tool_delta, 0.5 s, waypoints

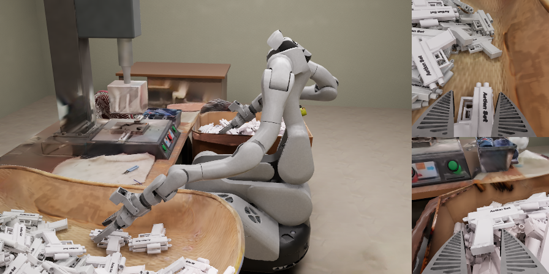R 77 770 2158, -71 66 23, 31 0 95, 71. L -405 881 1347, -75 64 14, 11 -9 99, 86. Camera 777, 0 34 94, 100 0 0

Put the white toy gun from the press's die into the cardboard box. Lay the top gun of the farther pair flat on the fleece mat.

R500500500500500500501 L484499516500501500466
